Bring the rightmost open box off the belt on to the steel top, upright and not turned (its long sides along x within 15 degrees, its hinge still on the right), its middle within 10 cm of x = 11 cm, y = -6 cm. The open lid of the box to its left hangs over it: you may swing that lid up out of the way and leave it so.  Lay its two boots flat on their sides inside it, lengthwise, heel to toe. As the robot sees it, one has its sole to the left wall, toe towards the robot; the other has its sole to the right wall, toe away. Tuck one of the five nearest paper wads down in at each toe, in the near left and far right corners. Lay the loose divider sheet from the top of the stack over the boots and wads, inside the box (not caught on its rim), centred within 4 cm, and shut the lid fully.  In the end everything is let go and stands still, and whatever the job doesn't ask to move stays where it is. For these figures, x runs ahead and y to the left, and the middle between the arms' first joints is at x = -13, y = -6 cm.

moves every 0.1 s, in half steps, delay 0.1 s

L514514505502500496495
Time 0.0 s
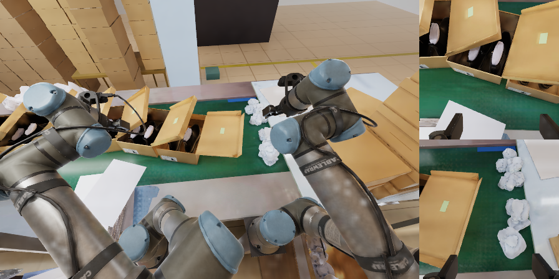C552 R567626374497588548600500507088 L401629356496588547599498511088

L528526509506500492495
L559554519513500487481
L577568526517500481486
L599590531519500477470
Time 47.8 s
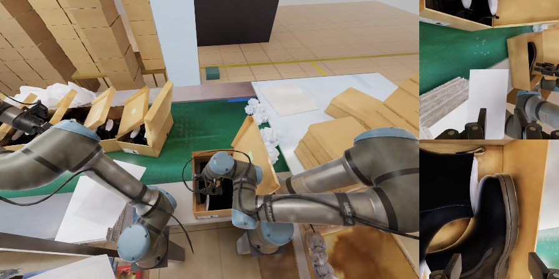C552 R488696333475595517403476492081 L336648359575564487564424489035

R504452508488500499500
R502478502
R500490502
hold
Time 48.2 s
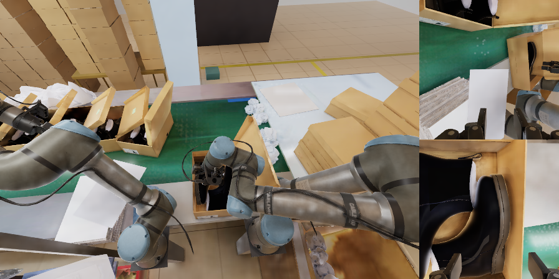C552 R489688334476596511403476494081 L336648359575564487564424489035

hold
R503496516500494498500
R506490534498490496500
R513482569499482490500
R517476591497478488500
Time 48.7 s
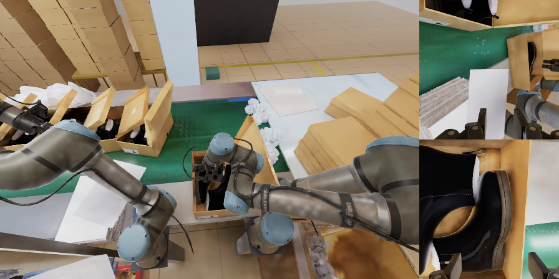C552 R489687338477597510403478490081 L336648359575564487564424489035

R524470619497470484500
R527466630497468482500
R529464638497466482500
R529466638497466482500
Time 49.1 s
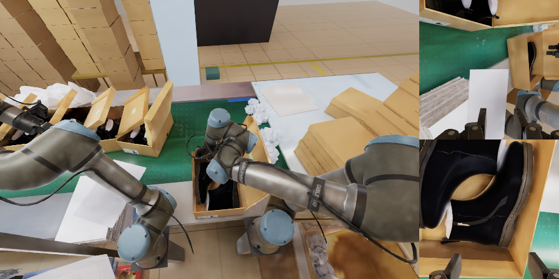C552 R494682359486599505405488473081 L336648359575564487564424489035

R533468636497464486500
R537470634499462488500
R547474631500460494500
R554478629502458498500
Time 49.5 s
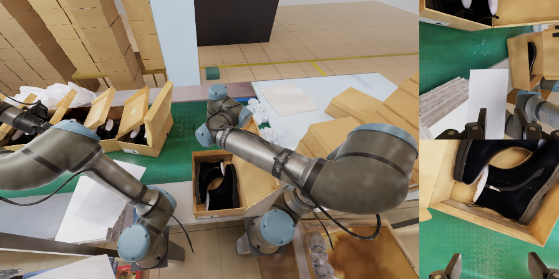C552 R500675384494600501413495451081 L336648359575564487564424489035

R564484625504456506500
R568486626503456510500
R576492618503454516500
R580494614503454516500
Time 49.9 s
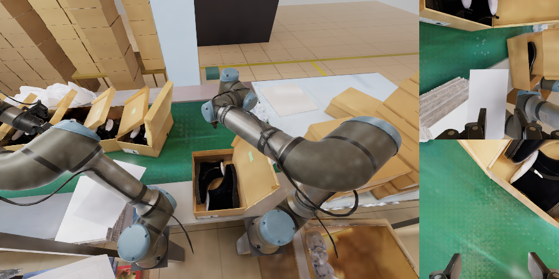C552 R511672407490599501429494429081 L336648359575564487564424489035

R591502597503456516500
R596504585503460514500
R609512562503464512500
R614514550503468510500
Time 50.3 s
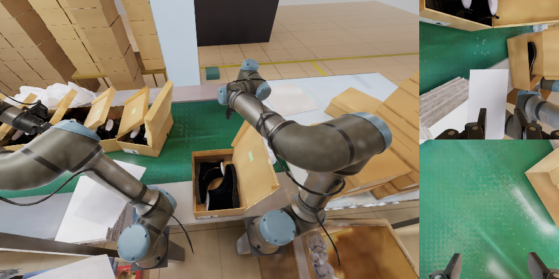C552 R530672426479598499454489412081 L336648359575564487564424489035

R625522528504472506500
R629526517504476504500
R636532499504478502500
R639534493504480502500
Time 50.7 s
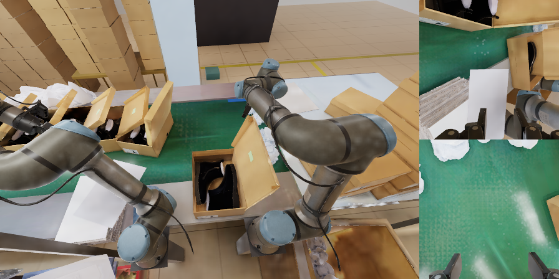C552 R551676430476597498468490406081 L336648359575564487564424489035

R641536487504482500500
R643536489504482500500
R643536487504482500500
R643536489504480500500
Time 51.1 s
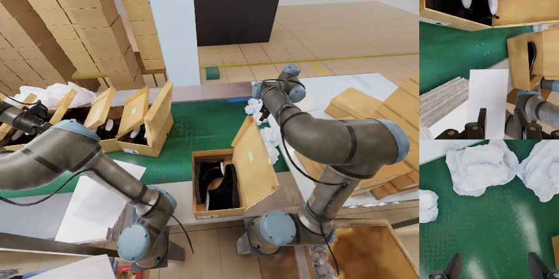C552 R576682428476597498480493402081 L336648359575564487564424489035

R631532491504482500500
R619528492504484500500
R588522492502490500500
R566516495502492500500
